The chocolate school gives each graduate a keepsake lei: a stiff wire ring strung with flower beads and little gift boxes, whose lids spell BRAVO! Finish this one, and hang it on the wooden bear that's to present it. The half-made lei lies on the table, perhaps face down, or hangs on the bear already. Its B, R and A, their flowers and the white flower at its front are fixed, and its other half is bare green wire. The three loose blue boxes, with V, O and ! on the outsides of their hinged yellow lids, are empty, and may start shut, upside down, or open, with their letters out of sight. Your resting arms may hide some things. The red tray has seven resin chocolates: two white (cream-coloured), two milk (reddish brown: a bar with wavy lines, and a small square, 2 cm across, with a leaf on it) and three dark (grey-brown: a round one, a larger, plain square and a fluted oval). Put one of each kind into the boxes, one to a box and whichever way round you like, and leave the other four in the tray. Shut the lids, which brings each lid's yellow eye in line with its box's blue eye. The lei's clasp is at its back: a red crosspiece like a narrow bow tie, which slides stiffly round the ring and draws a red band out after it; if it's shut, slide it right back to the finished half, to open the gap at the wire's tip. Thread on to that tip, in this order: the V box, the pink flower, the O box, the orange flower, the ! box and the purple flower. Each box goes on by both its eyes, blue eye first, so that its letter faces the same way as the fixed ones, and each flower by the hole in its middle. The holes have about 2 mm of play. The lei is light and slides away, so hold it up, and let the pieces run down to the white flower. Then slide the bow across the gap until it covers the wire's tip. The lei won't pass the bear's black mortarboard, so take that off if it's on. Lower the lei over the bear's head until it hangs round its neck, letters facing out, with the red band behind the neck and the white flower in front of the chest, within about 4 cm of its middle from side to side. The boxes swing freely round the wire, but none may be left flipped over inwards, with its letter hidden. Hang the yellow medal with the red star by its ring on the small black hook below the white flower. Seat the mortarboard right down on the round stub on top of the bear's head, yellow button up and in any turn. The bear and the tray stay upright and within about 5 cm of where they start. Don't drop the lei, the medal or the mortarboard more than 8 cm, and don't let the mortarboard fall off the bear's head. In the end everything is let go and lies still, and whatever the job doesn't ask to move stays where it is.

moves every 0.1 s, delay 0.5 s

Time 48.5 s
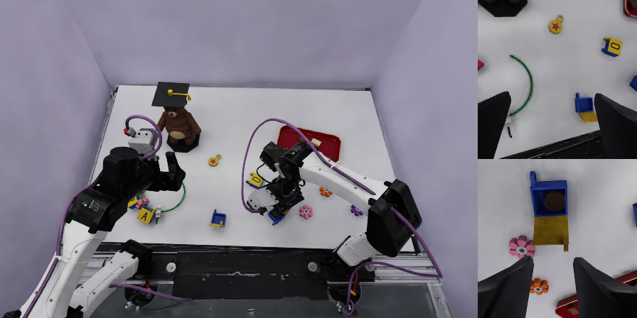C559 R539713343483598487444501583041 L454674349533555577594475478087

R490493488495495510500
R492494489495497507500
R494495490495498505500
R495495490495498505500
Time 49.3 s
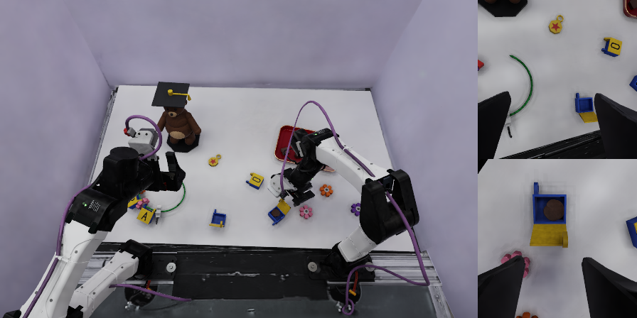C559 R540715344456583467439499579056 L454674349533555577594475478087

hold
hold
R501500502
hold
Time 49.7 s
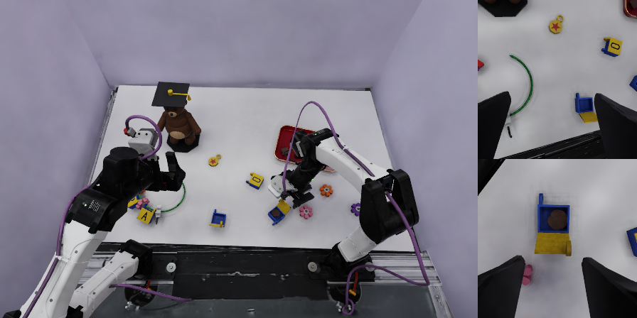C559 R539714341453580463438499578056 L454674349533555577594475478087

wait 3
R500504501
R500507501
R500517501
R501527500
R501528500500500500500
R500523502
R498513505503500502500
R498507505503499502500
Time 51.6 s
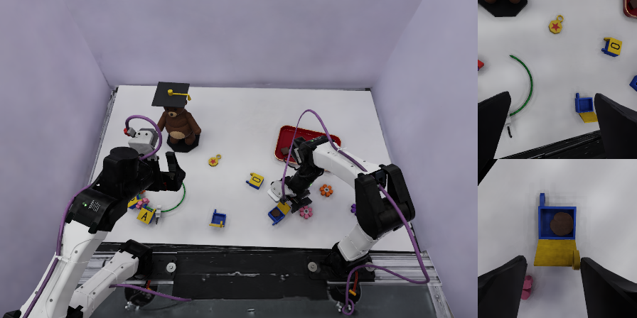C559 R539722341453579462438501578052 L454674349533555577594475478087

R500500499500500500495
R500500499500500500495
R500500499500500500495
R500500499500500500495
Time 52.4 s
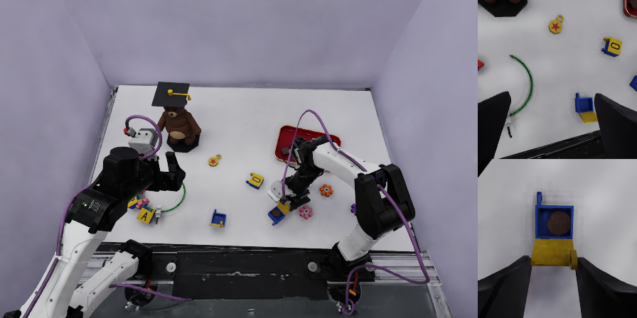C559 R539722341452579462438500578042 L454674349533555577594475478087

R507500506513507477500
R506498505518506473500
R506496505521506471500
R505496504522506472500
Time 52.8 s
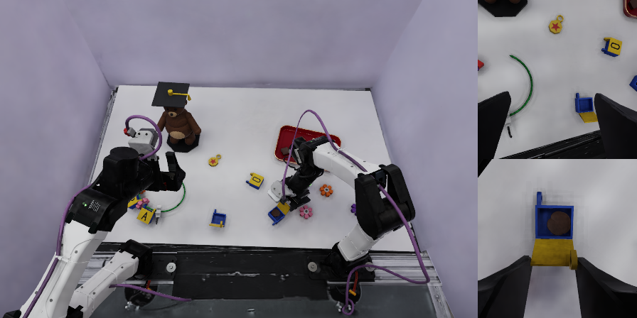C559 R539722341452580463438499579042 L454674349533555577594475478087

R505496504522507472500
R506497505523508473500
R507497506524508473500
R506496507525508473500
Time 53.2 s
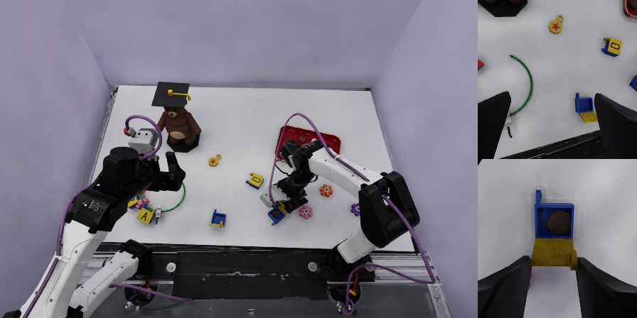C559 R538722340467591474438500579042 L454674349533555577594475478087

R505496508526508473500
R503497508526508473500
R501495509527507474500
R498496508525505477500
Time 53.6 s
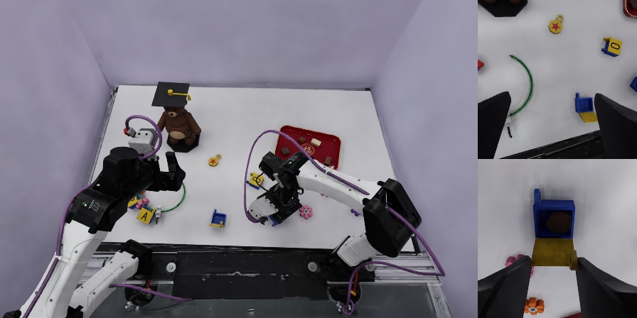C559 R536721338487599489438501578043 L454674349533555577594475478087

R496497507522503480500
R494499506517502485500
R492500504512501490500
R492501505509501495500
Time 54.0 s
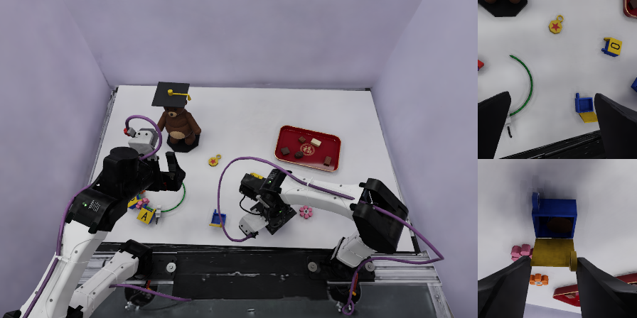C559 R536723336512599508438501578043 L454674349533555577594475478087

R491501504506502499500
R488504504505502502500
R485507502505502503500
R484510501504501502500
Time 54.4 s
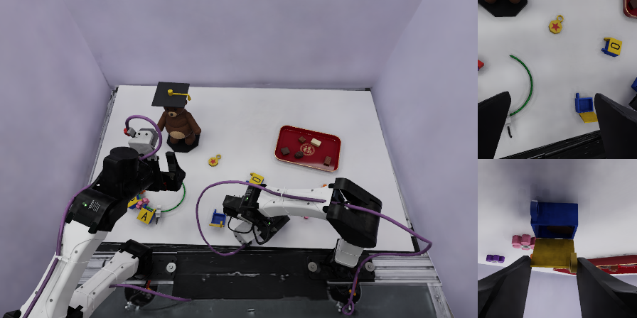C559 R535724335531592523437502578043 L454674349533555577594475478087

R484513499504501502500
R485512500503501502500
R487511501502501503500
R488508502502501503500
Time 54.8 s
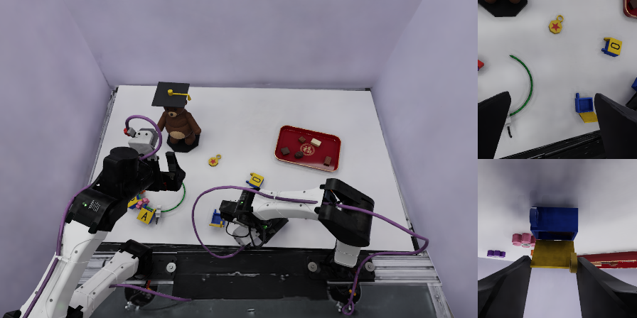C559 R535724335535590526437502578043 L454674349533555577594475478087

R489505502502501503500
R490504502503501503500
R491503503503500502500
R492502504504500502500
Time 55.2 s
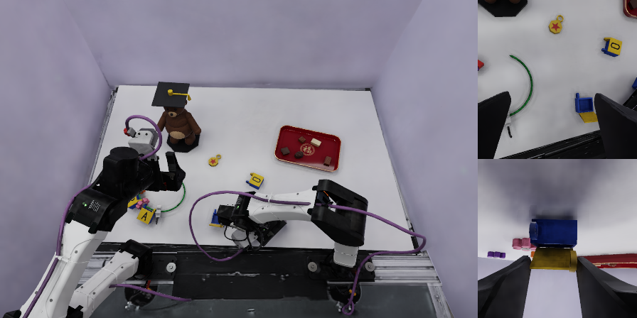C559 R534727334536589527437502578043 L454674349533555577594475478087

R493501504503500501500
R494499504503500502500
R494498504503500502500
R494497504503500502500
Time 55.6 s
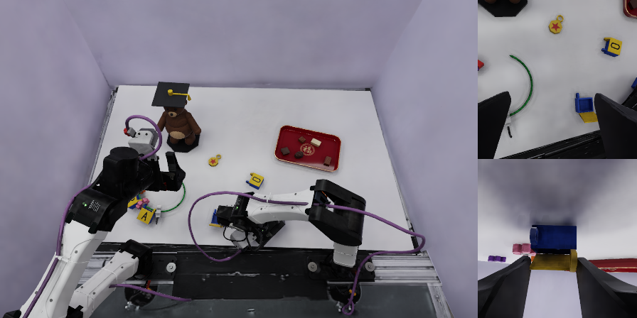C559 R533728334535590526438502578043 L454674349533555577594475478087

R495496504
R497496503
R501497502
R503497500
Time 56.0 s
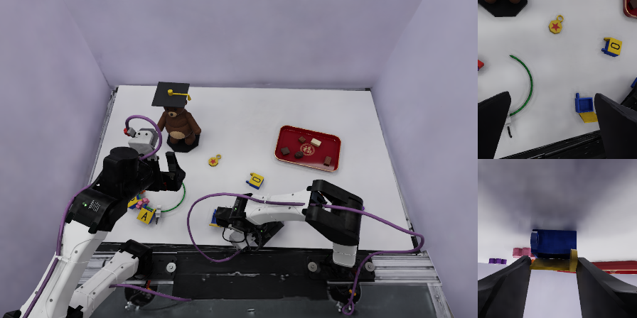C559 R532729333535590526438502578043 L454674349533555577594475478087

R504497500
R504498499
R504498499
R504498499
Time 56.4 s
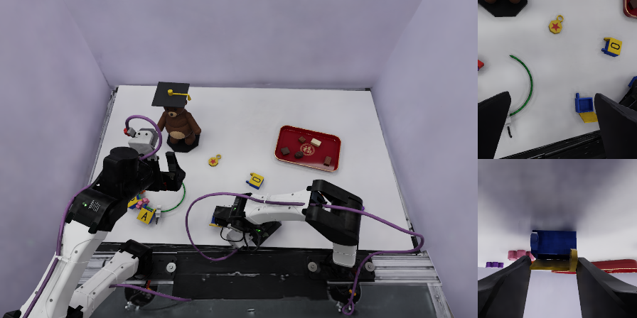C559 R530729335532591528438498579043 L454674349533555577594475478087

R504498499
R503499499
R502499499
hold
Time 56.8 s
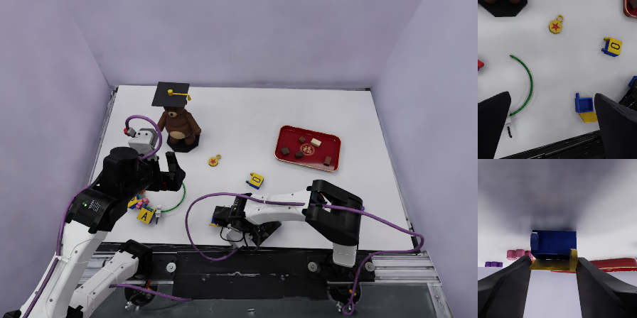C559 R530729335532590528438498578043 L454674349533555577594475478087

hold
hold
hold
R500500500500500500515
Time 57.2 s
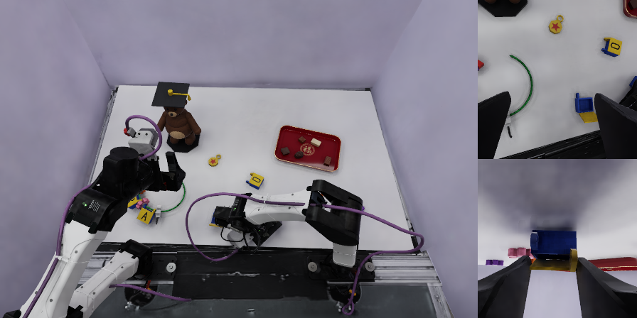C559 R531729335534590528438499578043 L454674349533555577594475478087

R500500500500500500515
R500500500500500500512
hold
hold
hold
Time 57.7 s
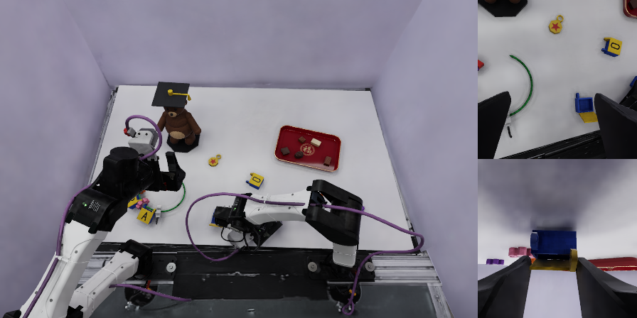C559 R531729334534590528438499578045 L454674349533555577594475478087

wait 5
R500497501499500502500
R501493501497500503500
R503486503495501506500
R505480504492502509500
R505480503491502510500
R504484502491501508500
R501492499493499505500
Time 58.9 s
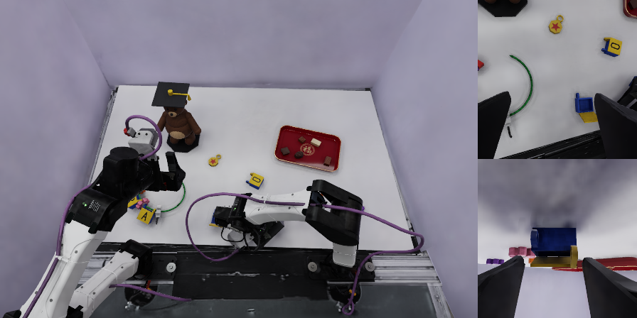C559 R531728334534590528438499578057 L454674349533555577594475478087

R499498498494498502500
R497500498495498502500
R497500499496498502500
R497500500497499502461
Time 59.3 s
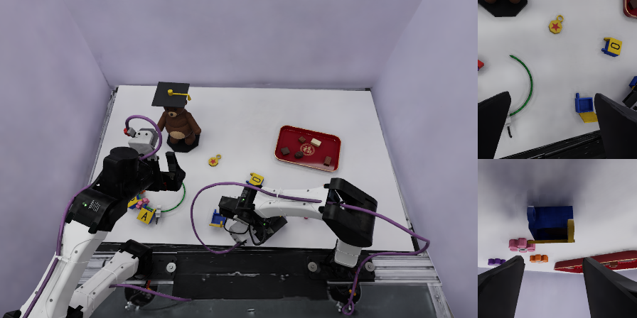C559 R532723336528593524441496581057 L454674349533555577594475478087

R497500500497499502461
R497499500498499502471
R497499500
R498499500
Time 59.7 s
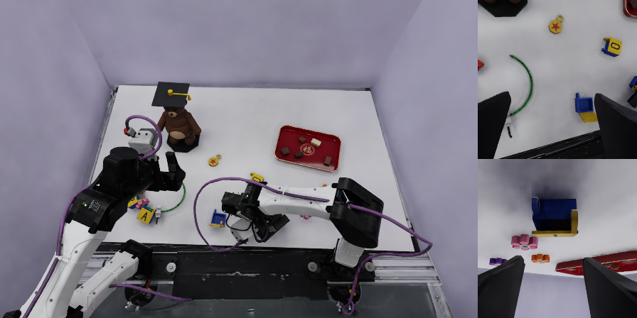C559 R533722336526594522441498580057 L454674349533555577594475478087

hold
hold
R499503501
R499507501
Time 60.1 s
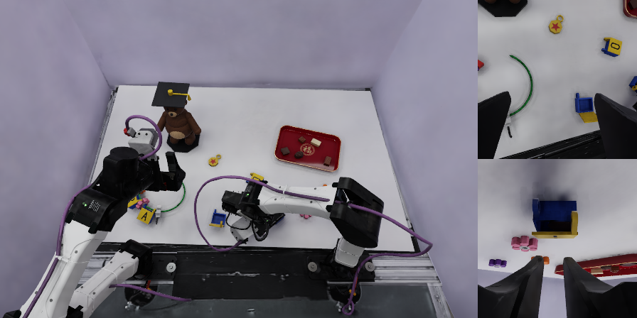C559 R533722336525595520440499580018 L454674349533555577594475478087

R499512500
R499516500
R500519499
R503519498
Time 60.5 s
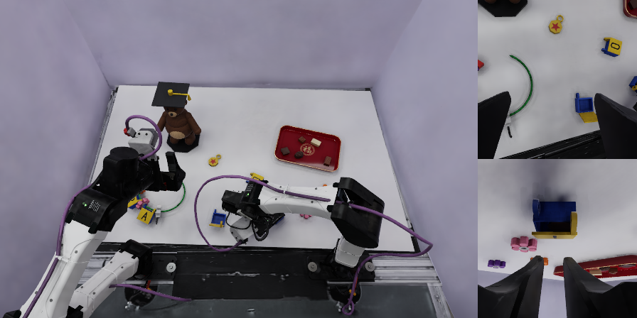C559 R532722335525595519439499580018 L454674349533555577594475478087

R504520497499501497500
R504521496499501497500
R505522496498501496500
R506522495498501496500
R506521496499501496500
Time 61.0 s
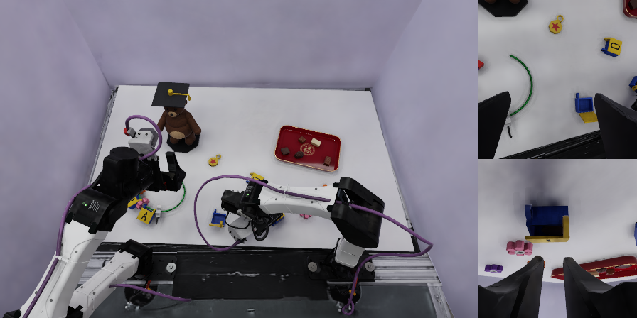C559 R531722336521595521439497580018 L454674349533555577594475478087

R506518495499500496500
R506516496499501496500
R507514496499501496500
R507514496499501496500
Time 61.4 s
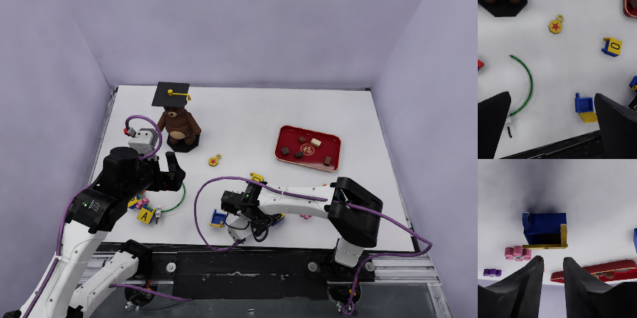C559 R530725336521596520440496580018 L454674349533555577594475478087

R507514496499501496500
R507514496499501496500
R507512496499501497500
R505508497
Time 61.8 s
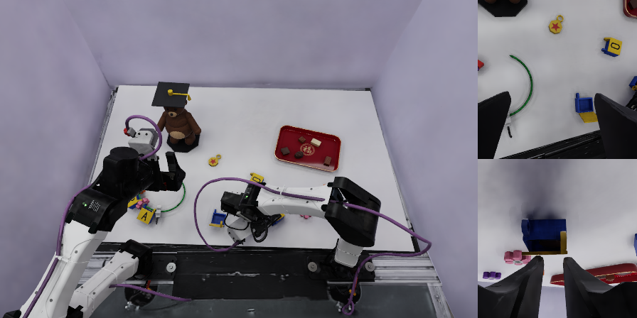C559 R530726336521596520440496580018 L454674349533555577594475478087

R502503498
R502503498
R502503498
R502503499
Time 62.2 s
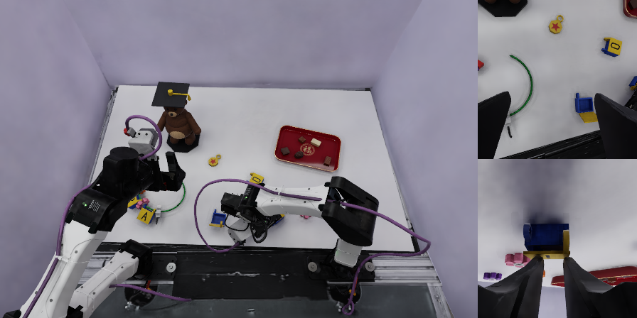C559 R531728336523595520439498580018 L454674349533555577594475478087

R502502499
R502502499
R502502499
R502502499
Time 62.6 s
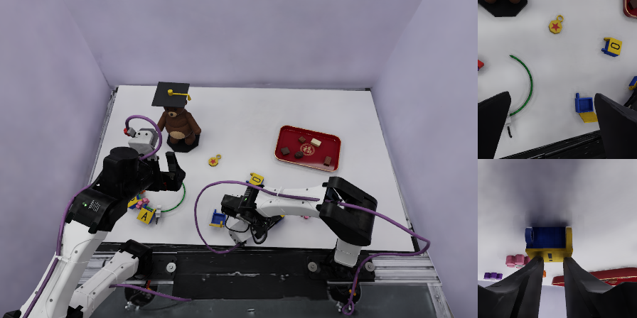C559 R531729336524595520439498580018 L454674349533555577594475478087

R502502499
R502502499
R502498499 L494503501498499502500
R502493499 L487505501497498503500
R503482500 L470513503492495507500
R503471501499502500500 L457519503487494511500
R508464511499507504500 L447524503483494514500
R508459523501511509500 L446525501481496515500
R516461545503522518510 L447524499481498515500
R521466560503528523510 L449523498481499515500
R524471571504532527515 L461516497485501512500
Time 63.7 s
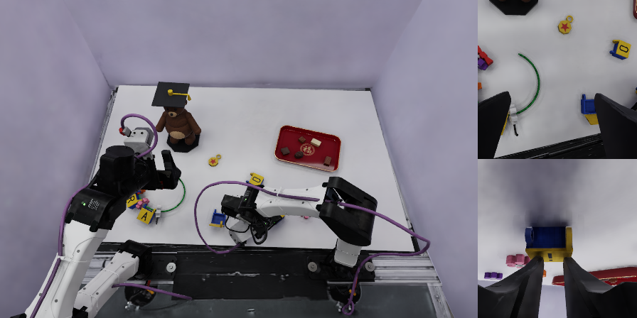C559 R532728335525595519440500580018 L446676351523559577597478487087

R521474578505532530508 L471511497489502510500
R516477581507531532511 L485504495494504507500
R514479583508531533506 L492498495498503505500
R513487585508531533500 L495495495499502503500
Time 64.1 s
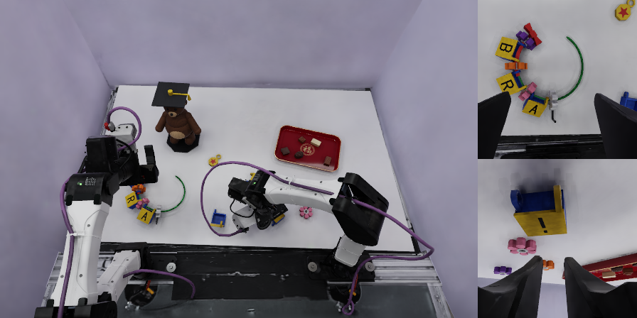C559 R537722342521597515454496589024 L429684354507574567599489501087

R513495585508532533500 L496495495
R512499583508532532500 L496495495
R511497582509532531500 L497496496
R510494583510532530500 L497496497
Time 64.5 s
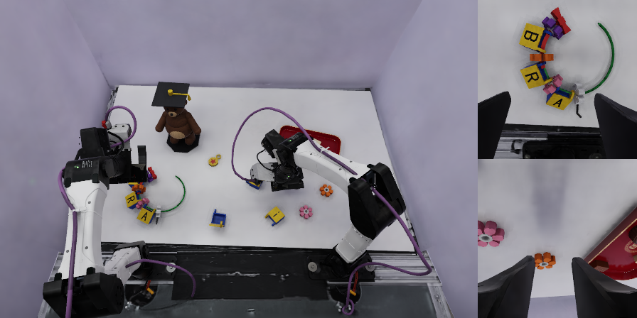C559 R550718364504599512497488599038 L421689354501582557600497502087

R511492584511533530500 L499498497
R508489571510527525500 L499499498
R504486558510521521500
R497481539509511514500
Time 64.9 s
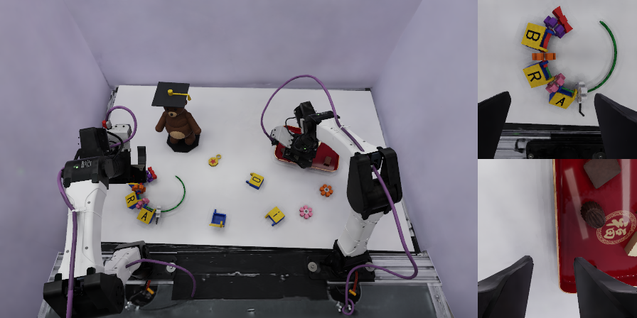C559 R561722388481597518541491591040 L421689354501582557600499501087

R492478528509505510500
R492477521509501506500
R494479519508500505500
R495479518508500504500
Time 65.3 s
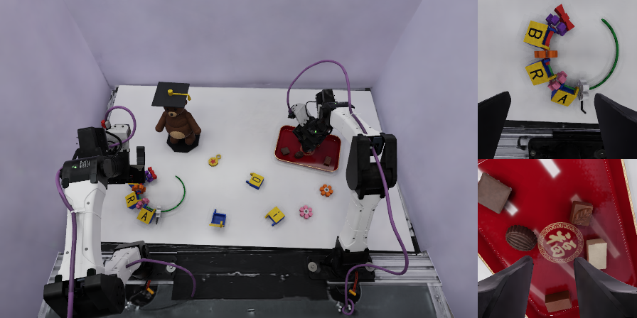C559 R567726405470591528566498575040 L420688353500582557600499500087

R496479518508499503500
R497482516507499502500
R498487511505499501500
R499494505
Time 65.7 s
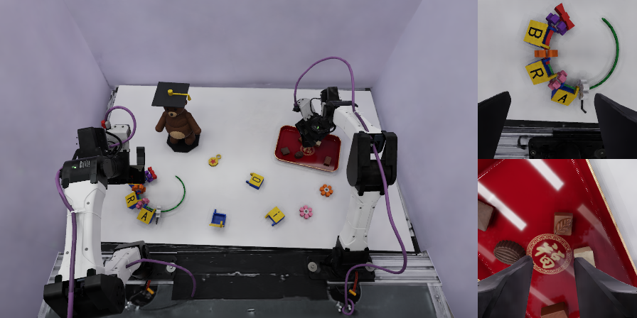C559 R567726408466589532572503569040 L420688353500583556600500500087

R500498501
hold
hold
R499502501
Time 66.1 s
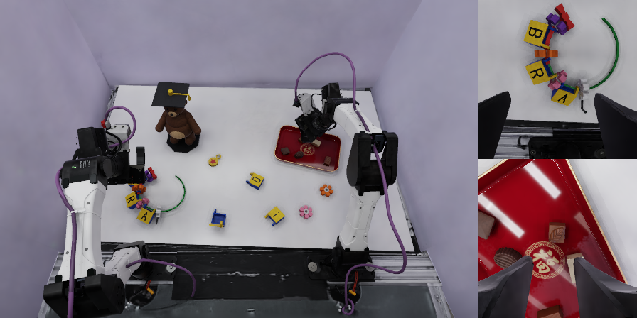C559 R566722413464586537572501569040 L420688353500583556600500500087

R498505503500501500500
R496512505500502499500
R495518506
R495520505498502499500
R495523502497502498500
R496522500497502498500
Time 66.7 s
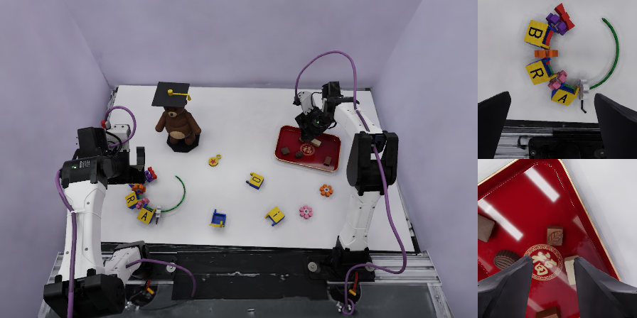C559 R566721413464585537572500570040 L420688353500583556600500500087

R497519501498502498500
R498517500498502498500
R500519498498502497500
R500521496497502497500
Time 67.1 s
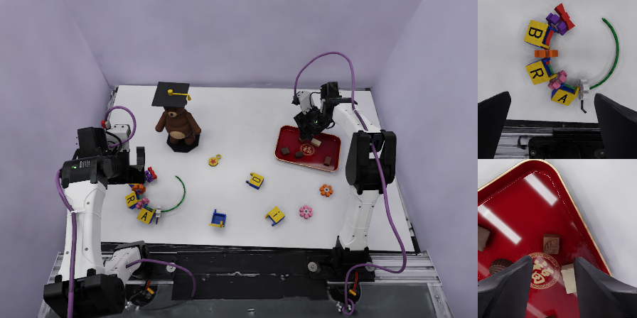C559 R565724415463585539572500569040 L420688353500583556600500500087

R500522495497502497500
R500524492496501498500
R501525491495501498500
R501523490495501498500
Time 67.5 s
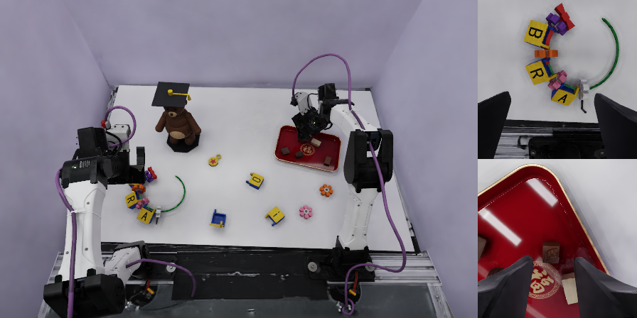C559 R564726417463584539573500569040 L420688353500583556600500500087

R501520491495501498500
R501518490495501498494
R501517490495501498494
R501517490495501498489
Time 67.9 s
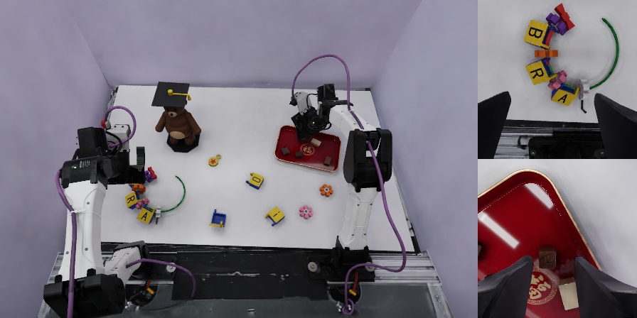C559 R564727418464584541573499568040 L420688353500583556600500500087

R501517490495501498489
R501516491496501498489
R501512493497501498489
R500506497499501498489
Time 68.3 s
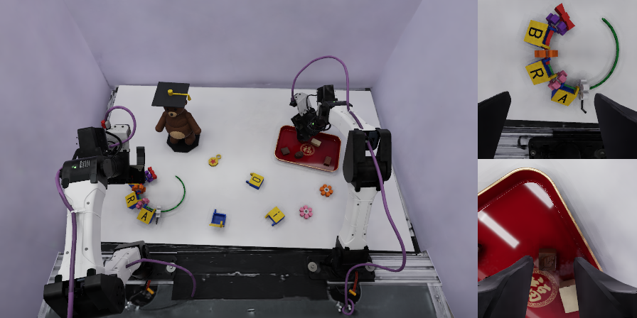C559 R564728418464584541573499568037 L420688353500583556600500500087

R500500501500500499489
R500499501500500499490
R500499500500500500494
R500499500500500500494
